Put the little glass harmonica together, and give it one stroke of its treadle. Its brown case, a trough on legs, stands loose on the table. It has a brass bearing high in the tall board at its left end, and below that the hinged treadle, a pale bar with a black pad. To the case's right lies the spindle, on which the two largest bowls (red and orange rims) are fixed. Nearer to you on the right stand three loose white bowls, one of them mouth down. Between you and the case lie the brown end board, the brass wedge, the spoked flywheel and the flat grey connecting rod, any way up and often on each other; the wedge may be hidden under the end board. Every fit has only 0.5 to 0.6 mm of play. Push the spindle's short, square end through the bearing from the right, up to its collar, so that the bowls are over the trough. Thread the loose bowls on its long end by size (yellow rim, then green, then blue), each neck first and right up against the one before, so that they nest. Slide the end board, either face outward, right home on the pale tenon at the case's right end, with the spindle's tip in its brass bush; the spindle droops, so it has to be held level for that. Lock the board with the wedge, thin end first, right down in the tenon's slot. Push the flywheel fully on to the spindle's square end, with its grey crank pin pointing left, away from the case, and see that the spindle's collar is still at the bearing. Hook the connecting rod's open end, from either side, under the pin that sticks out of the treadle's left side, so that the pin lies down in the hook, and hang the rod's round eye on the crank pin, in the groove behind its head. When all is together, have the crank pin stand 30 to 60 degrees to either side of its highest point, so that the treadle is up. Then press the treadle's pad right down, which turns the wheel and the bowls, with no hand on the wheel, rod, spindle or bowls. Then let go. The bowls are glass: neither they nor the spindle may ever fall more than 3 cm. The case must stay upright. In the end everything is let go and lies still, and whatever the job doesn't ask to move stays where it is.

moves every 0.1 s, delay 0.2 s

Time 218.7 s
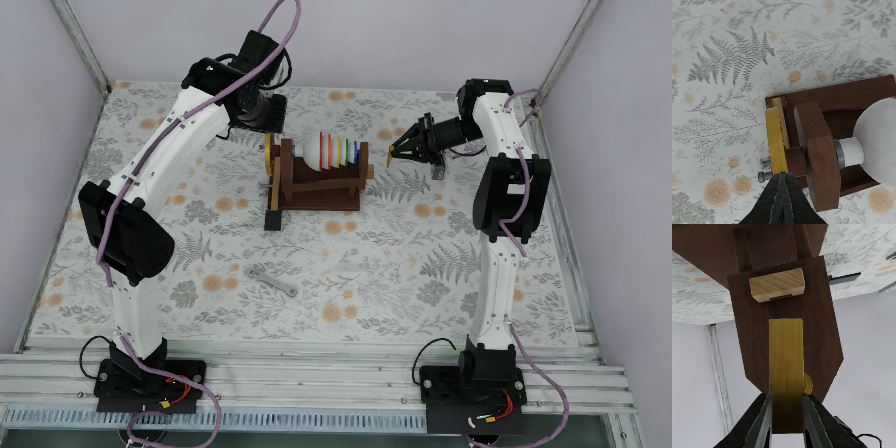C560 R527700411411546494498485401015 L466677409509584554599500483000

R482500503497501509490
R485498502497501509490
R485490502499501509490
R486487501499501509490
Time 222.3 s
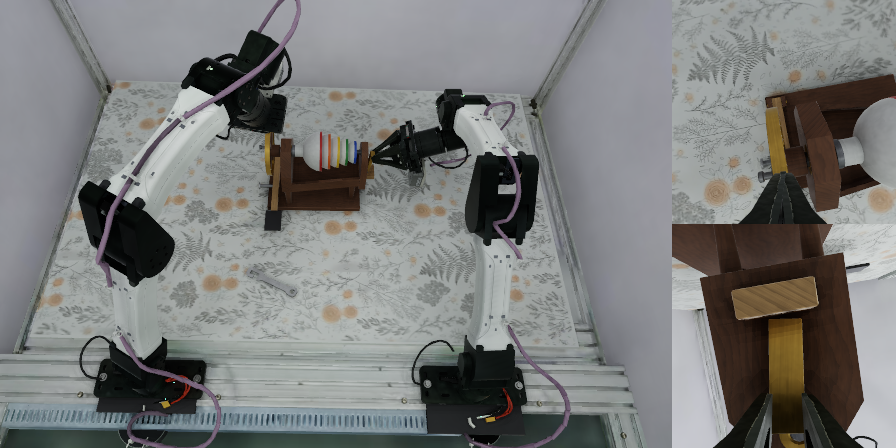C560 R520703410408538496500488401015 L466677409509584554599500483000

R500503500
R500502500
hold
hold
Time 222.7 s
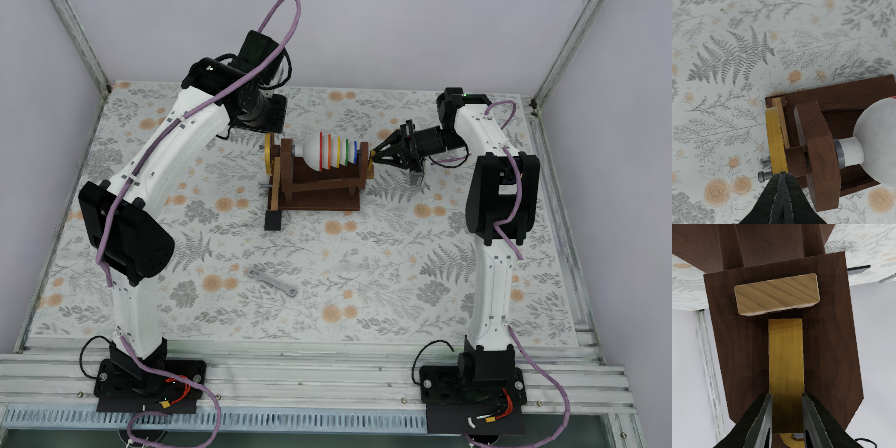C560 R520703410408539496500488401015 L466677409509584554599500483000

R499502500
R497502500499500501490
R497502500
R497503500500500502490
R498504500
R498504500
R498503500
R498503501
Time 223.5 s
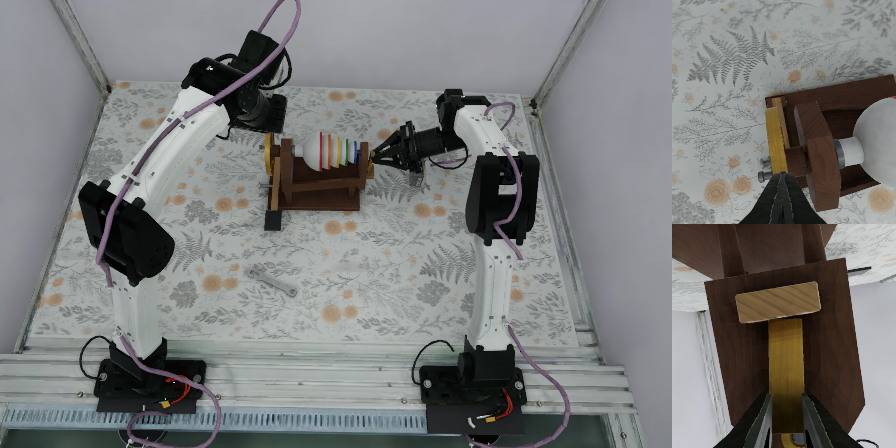C560 R520704410408539496499488401015 L466677409509584554599500483000

R498503502
R498503502
R498503503
R498503504
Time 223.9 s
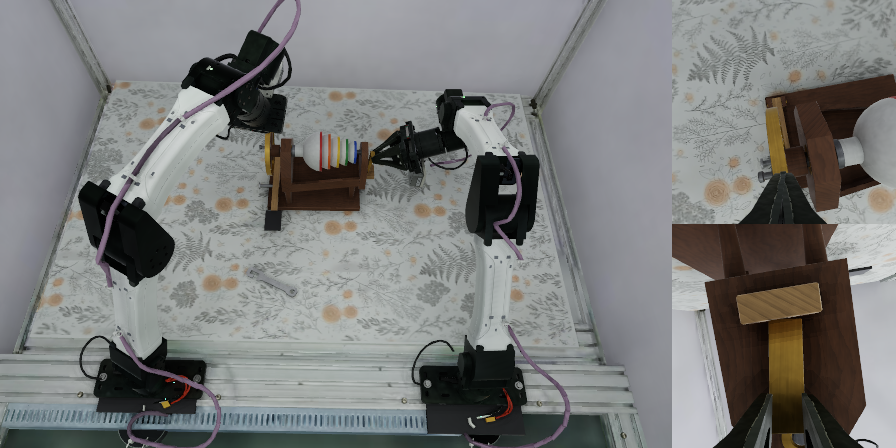C560 R520704411408538496499488401015 L466677409509584554599500483000

R498504504
R498505503
R498506503
R498507503
R499507503
R499507502
R499507502
R499507502
R499507502
R499507502
R498507502
R499506502
R499504502
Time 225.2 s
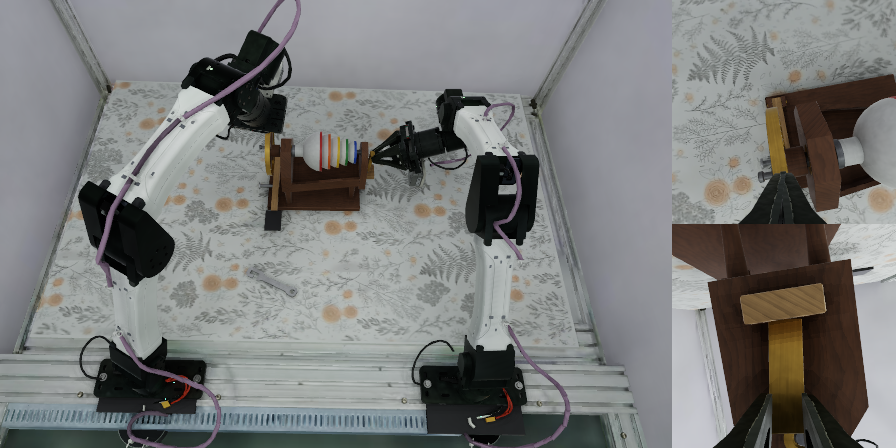C560 R520705411407538496499488401015 L466677409509584554599500483000

R499502501
R499502501
R499502500501499499490
R499502500502499498490
R499503500503499497490
R499503499504499497490
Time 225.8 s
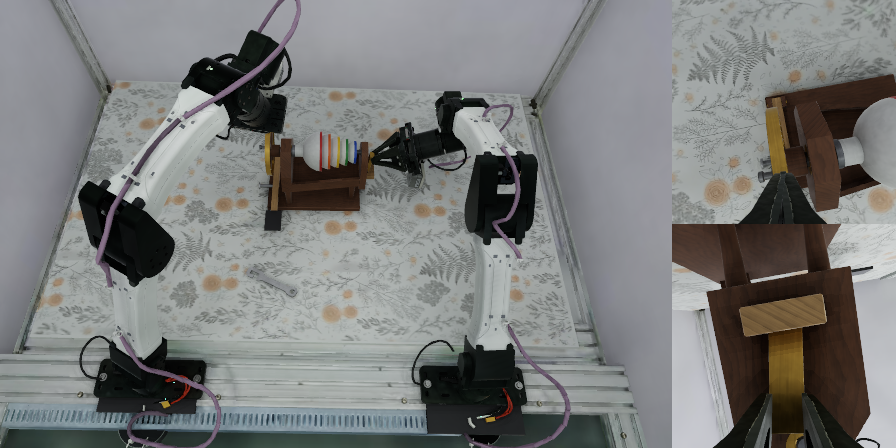C560 R520706411407537496499487401015 L466677409509584554599500483000

R499503499505499496490
R499504499506499496490
R499504498507499495490
R499504498508499494490
R499505498509499494490
R499505498508499493490
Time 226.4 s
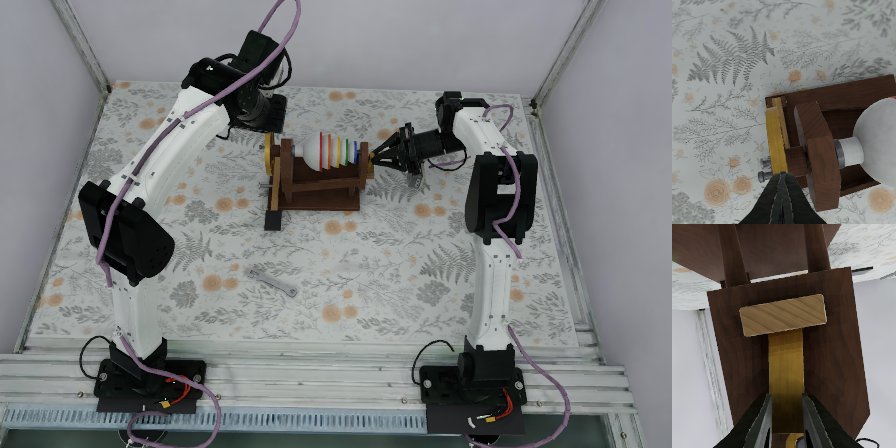C560 R520706411407537496499488401015 L466677409509584554599500483000

R499506498509499493490
R499506498509499493490
R498506497509499493490
R498507497509499492490
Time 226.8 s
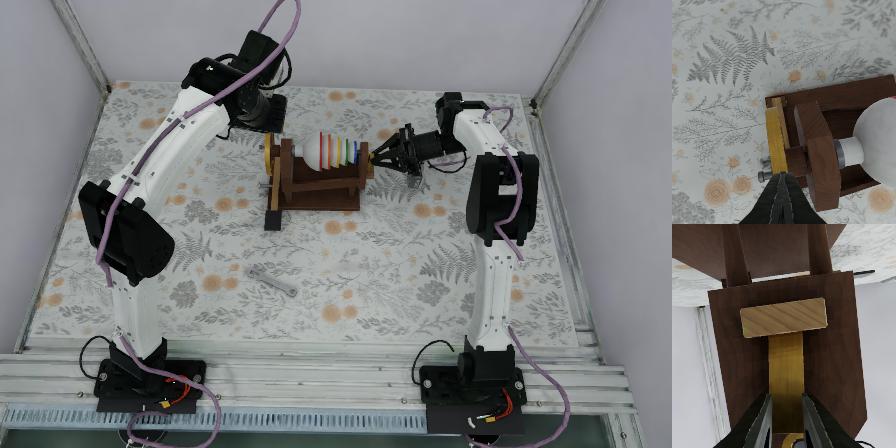C560 R519706410407537497500492400015 L466677409509584554599500483000

R498507497509499492490
R498507497508499492490
R499506498507500492490
R500505498506500493490
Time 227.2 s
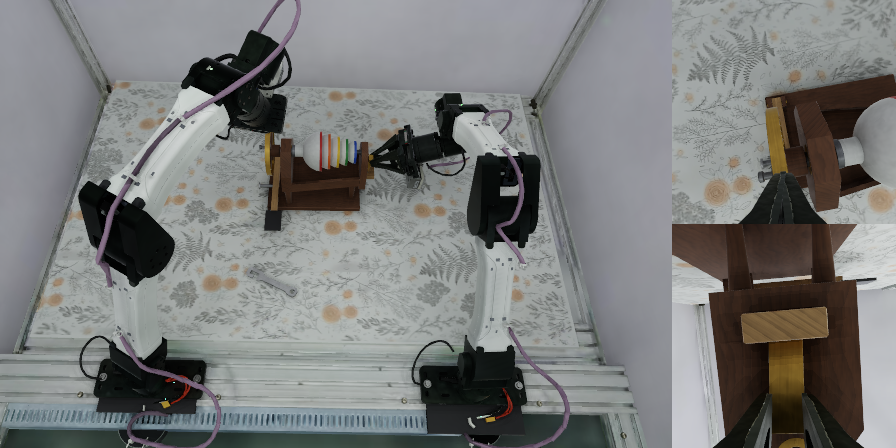C560 R519707410407538499500497400015 L466677409509584554599500483000

R500504498505500493490
R500502499504500493490
R500502499503500494490
R500502499503500495490
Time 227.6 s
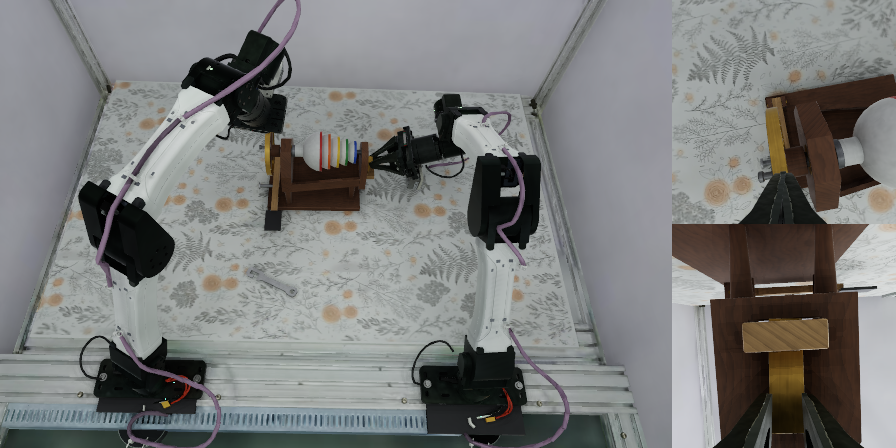C560 R519708410408540499500500400015 L466677409509584554599500483000

R501502499502500496490
R501502499501500497490
R501502499
R501502499
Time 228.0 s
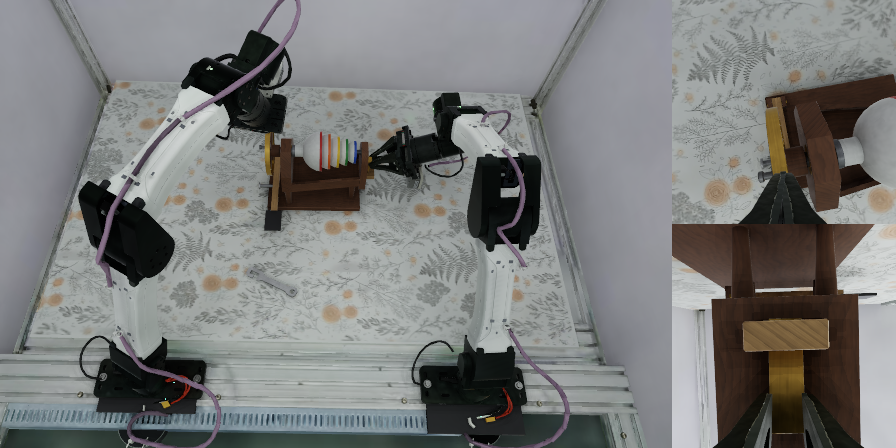C560 R519708409409542500501501400015 L466677409509584554599500483000

R501502499501500498514
R501501499501500498512
R501502499501500498511
R501498497
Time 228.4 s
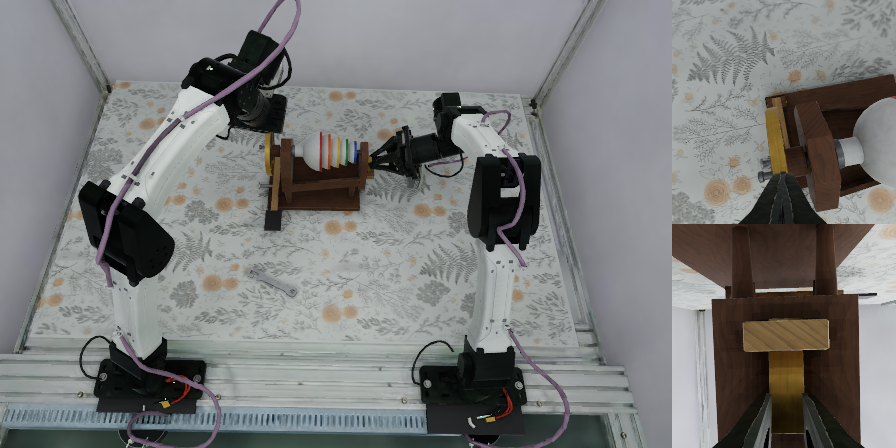C560 R519709410410545501501502400027 L466677409509584554599500483000

R500496496
R500495496
R500490496
R500485497499500501500
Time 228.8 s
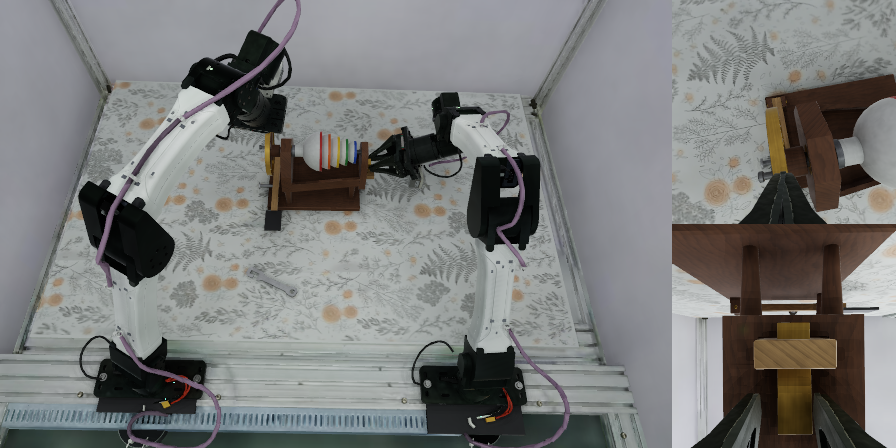C560 R519710410411546501501503400027 L466677409509584554599500483000

R500480498
R501476499501501500500
R501471501
R501466502504501500500
R501470503504501500473
